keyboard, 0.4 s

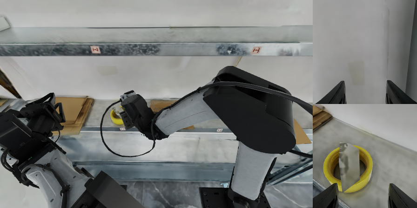R -124 444 403, -46 47 75, 85 -2 53, 54. L -348 310 332, -16 0 99, -1 -100 0, 43. Camera 547, -1 70 71, 100 1 0

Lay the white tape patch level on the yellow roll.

R> a1
